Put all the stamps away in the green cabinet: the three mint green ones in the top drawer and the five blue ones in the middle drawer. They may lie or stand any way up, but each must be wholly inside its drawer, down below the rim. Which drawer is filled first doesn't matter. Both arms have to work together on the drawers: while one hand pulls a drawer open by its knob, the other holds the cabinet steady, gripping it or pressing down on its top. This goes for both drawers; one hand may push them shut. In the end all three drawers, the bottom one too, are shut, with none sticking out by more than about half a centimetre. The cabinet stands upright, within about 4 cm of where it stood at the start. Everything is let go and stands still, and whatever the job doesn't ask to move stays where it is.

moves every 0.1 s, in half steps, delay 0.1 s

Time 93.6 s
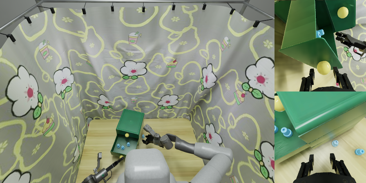C548 R522778372449574543565500576037e624702310 L476785335574521564533406492045e418734222

R540526554500500500500
R540528554
R539528556502500498500
R534528553
R534528553500498500500
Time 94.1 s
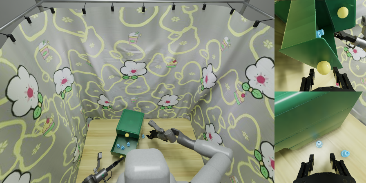C548 R531785386449574543564500577037e623702311 L476785335574521564533406492045e418734222

R534532553
R536534554
R519520531
R517522523
R515526525500498500500
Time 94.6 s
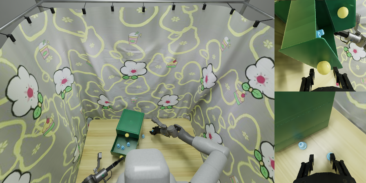C548 R538791397448574542563500577037e620704315 L476785335574521564533406492045e418734222

R521528527
R513516515
R506518508
R502520506
R504522504500498500500
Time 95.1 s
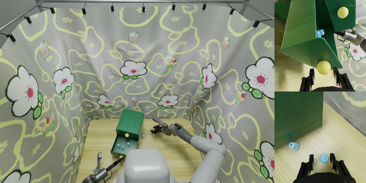C548 R541796401448574542563500577037e617706317 L476785335574521564533406492045e418734222

R504518504
R504516502
R502516502
R502516502
R502514502
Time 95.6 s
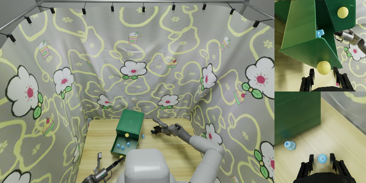C548 R542799402448574542563500578037e616707318 L476785335574521564533406492045e418734222

R502508502
R500504500
hold
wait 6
R500518500
R502534500
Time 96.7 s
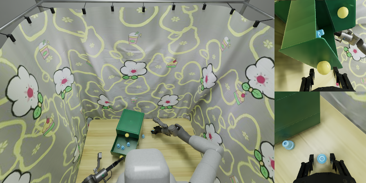C548 R542801403448574543563500578037e614709318 L476785335574521564533406492045e418734222

R502540496
R502534498
R500518498498498500462
R502506498500498498462
R502498502500500498476
